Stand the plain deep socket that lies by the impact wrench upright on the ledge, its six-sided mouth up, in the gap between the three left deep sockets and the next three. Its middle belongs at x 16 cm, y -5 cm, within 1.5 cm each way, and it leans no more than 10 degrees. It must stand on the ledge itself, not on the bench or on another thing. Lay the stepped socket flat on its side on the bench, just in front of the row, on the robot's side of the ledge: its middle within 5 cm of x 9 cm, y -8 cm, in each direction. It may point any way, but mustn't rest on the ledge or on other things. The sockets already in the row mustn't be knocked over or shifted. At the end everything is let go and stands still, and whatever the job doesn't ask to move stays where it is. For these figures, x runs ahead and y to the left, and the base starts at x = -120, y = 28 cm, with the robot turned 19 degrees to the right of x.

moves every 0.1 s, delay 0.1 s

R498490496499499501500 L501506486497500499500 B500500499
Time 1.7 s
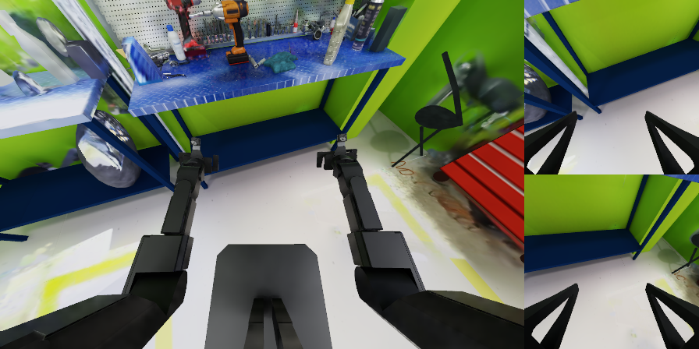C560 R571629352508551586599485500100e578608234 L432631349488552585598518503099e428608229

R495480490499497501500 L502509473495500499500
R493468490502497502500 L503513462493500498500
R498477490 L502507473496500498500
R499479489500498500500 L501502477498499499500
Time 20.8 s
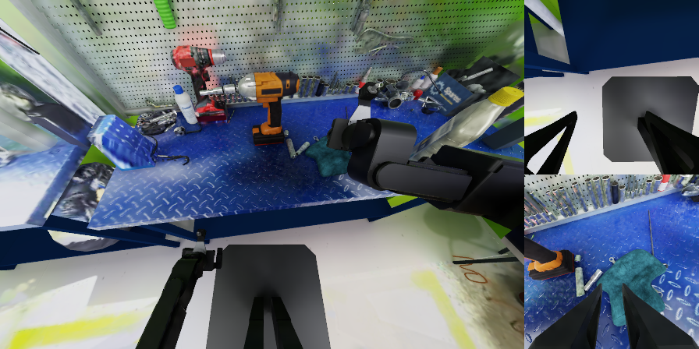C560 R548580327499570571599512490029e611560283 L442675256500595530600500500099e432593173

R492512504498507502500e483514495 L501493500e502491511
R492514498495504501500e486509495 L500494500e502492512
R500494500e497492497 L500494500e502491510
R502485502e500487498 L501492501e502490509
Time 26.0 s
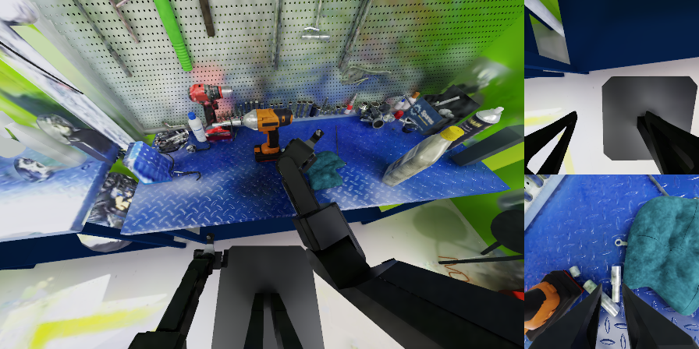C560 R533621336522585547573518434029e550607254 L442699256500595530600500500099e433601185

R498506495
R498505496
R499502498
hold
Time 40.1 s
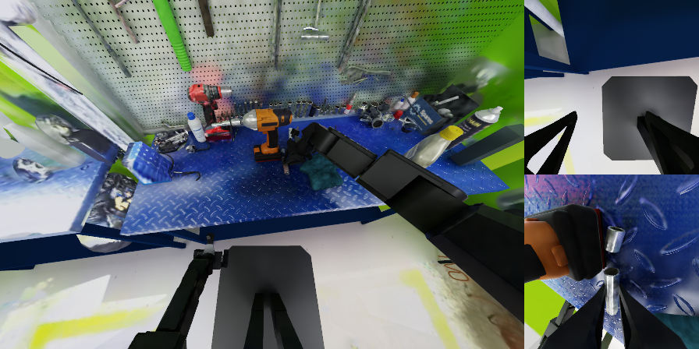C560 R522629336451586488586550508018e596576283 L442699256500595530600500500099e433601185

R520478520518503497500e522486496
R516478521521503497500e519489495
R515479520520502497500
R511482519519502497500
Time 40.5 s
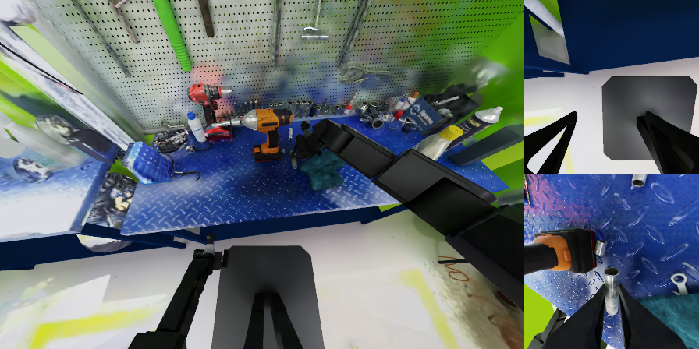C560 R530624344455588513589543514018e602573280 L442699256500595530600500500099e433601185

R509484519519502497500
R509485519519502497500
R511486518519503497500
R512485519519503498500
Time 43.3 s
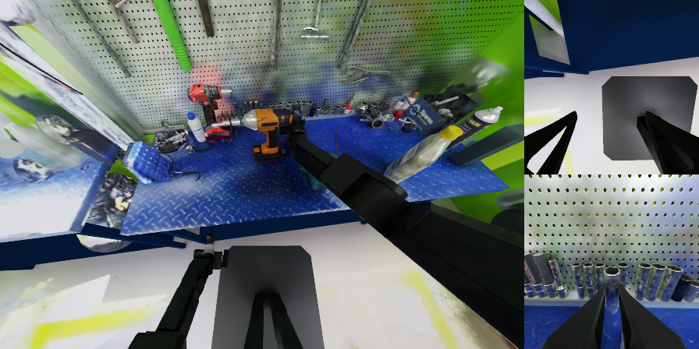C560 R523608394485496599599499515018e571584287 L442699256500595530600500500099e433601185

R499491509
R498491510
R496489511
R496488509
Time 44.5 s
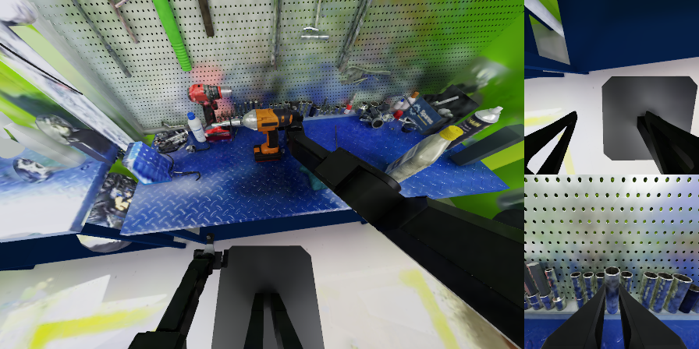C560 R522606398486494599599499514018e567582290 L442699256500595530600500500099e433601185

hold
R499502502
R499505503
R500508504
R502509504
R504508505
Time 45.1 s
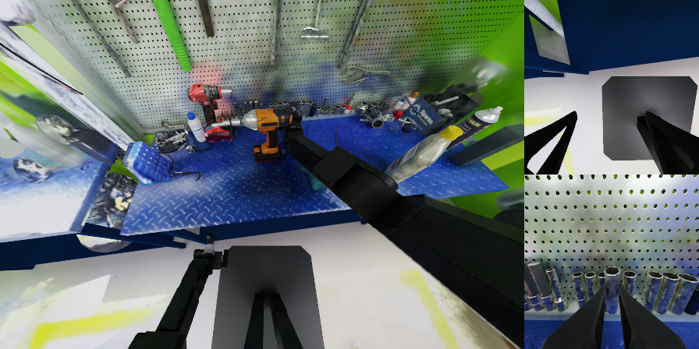C560 R521608399485493599599500515018e565581291 L442699256500595530600500500099e433601185

R503507505
R501505504
R501505503
R501505502
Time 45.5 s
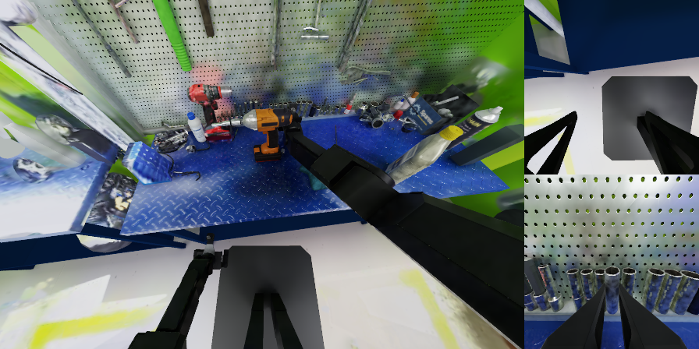C560 R521609400485494599599500515018e564580292 L442699256500595530600500500099e433601185

R502505502
R501505502
R501505502
R501504501
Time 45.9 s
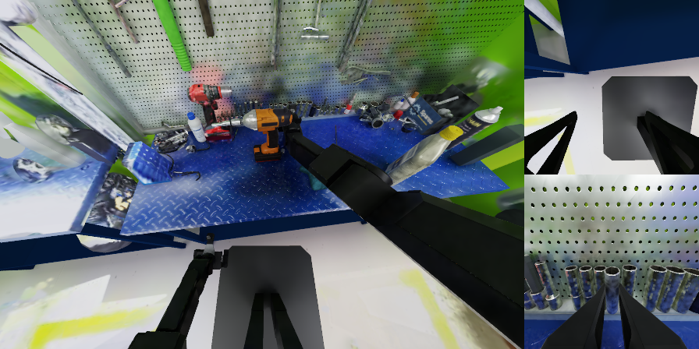C560 R521611401486494599599500514018e562580293 L442699256500595530600500500099e433601185

R502502501
R502501501500500500514
hold
hold
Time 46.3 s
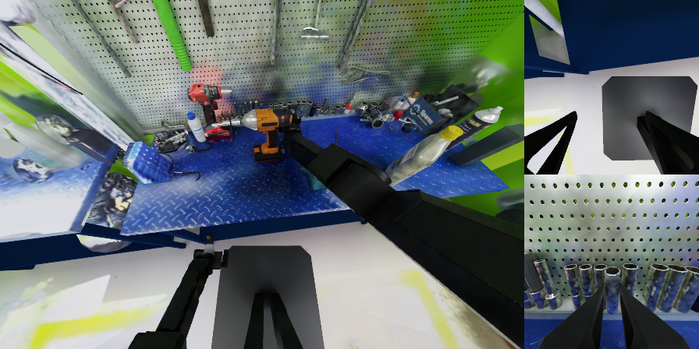C560 R521611401485493599599500515030e562579293 L442699256500595530600500500099e433601185

R501502500500500500491
R501502499500500500490
R501502500500500500495
hold
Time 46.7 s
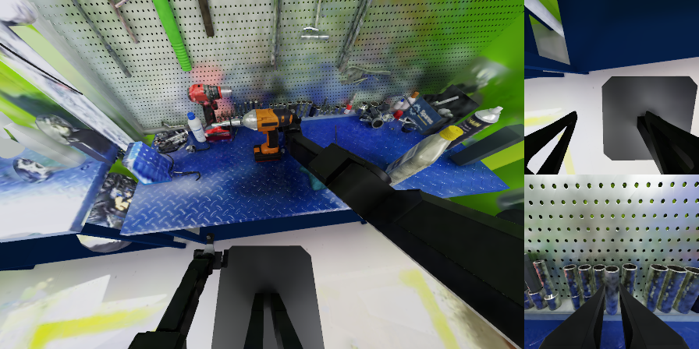C560 R522611401485493599599500515020e562579293 L442699256500595530600500500099e433601185

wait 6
R500500499
hold
R501501498
R502502498
R503503496
R504502495
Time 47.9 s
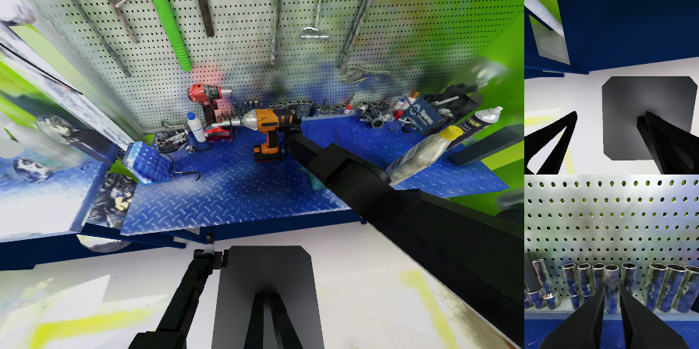C560 R522611401485493599599500515020e562580293 L442699256500595530600500500099e433601185

R502500492
R504503488
R509503483
R509500481
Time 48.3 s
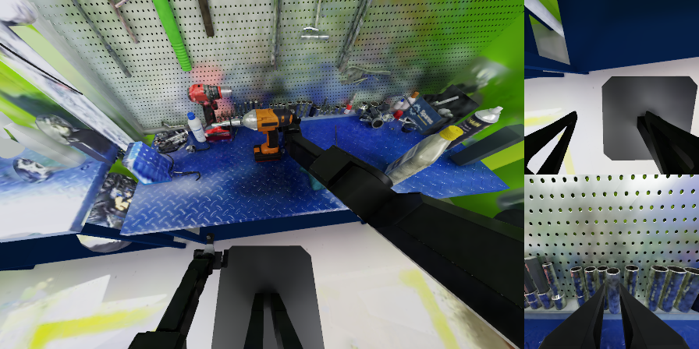C560 R522610398486493599599501514020e564582291 L442699256500595530600500500099e433601185

R505498484
R502497487
R502497488
R504499488
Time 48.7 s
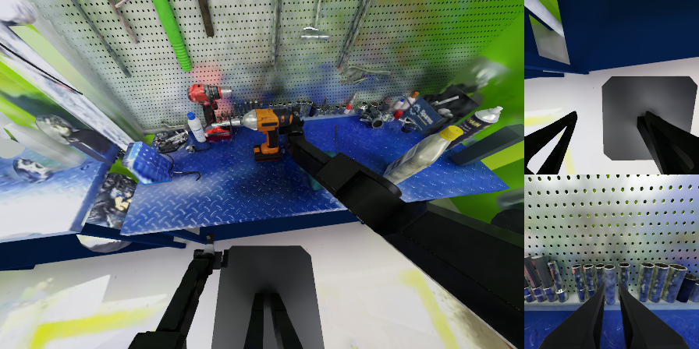C560 R523608394486492599599502515020e569585287 L442699256500595530600500500099e433601185

R506502488
R505502489
R504501489
R504501489
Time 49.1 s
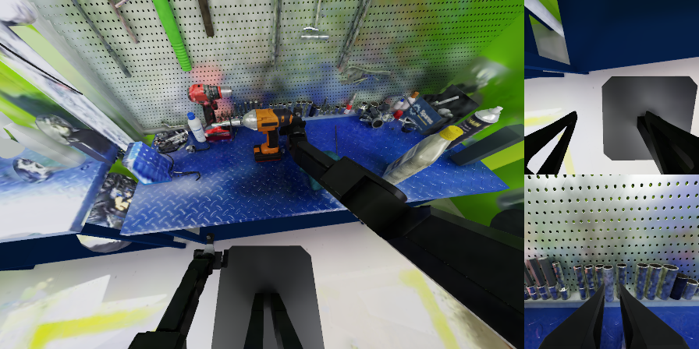C560 R524607391486493599599502514020e572586284 L442699256500595530600500500099e433601185

R503502491
R502504493
R501504495
R502505495
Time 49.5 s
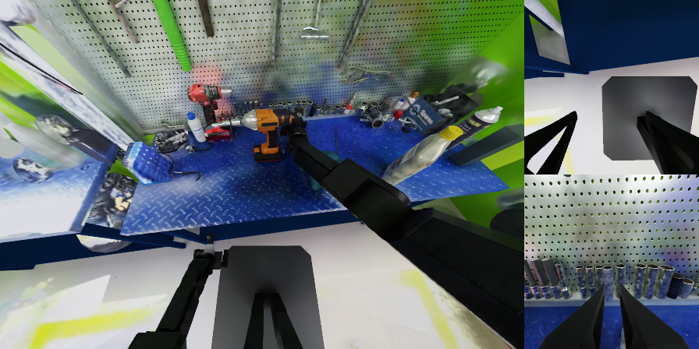C560 R525606390486492599599502515020e574587283 L442699256500595530600500500099e433601185

R502505495
R502505496
R501503498
hold
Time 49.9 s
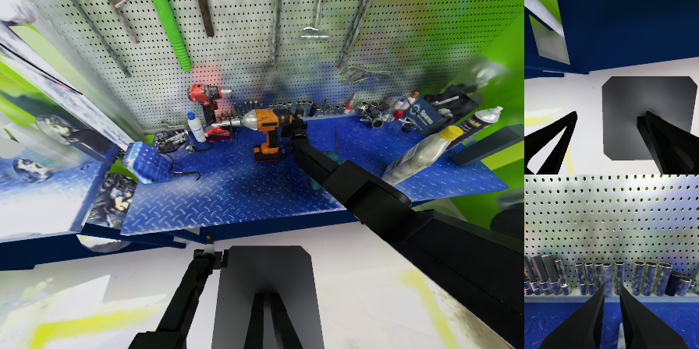C560 R525608389485493599599501515020e574587283 L442699256500595530600500500099e433601185

hold
hold
hold
hold
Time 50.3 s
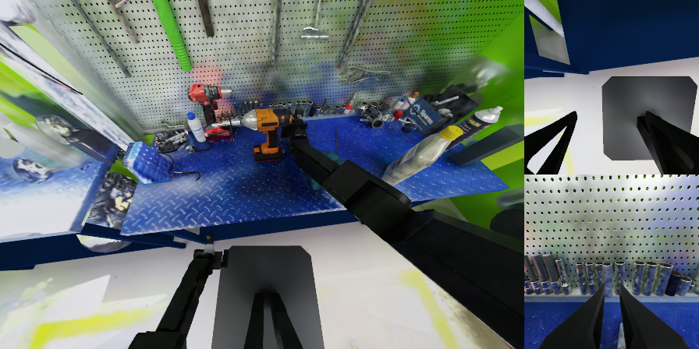C560 R525608389485493599599501515020e574587283 L442699256500595530600500500099e433601185

hold
hold
hold
hold
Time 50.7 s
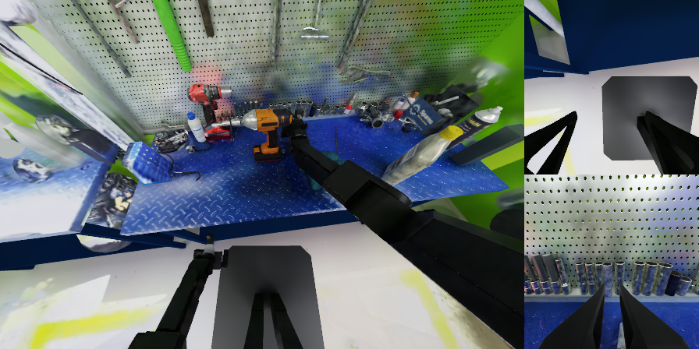C560 R525608389485493599599501515020e574587283 L442699256500595530600500500099e433601185

hold
hold
hold
hold
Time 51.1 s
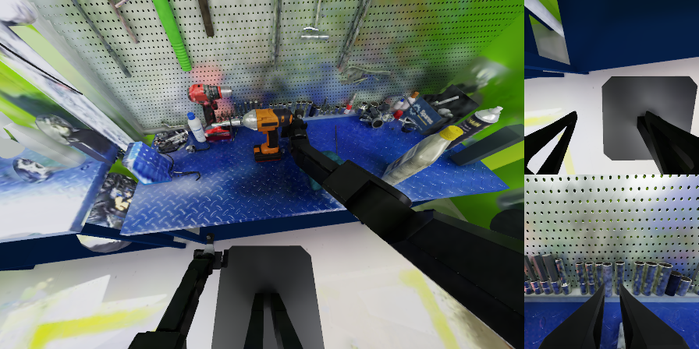C560 R525608389485493599599501515020e574587283 L442699256500595530600500500099e433601185

done
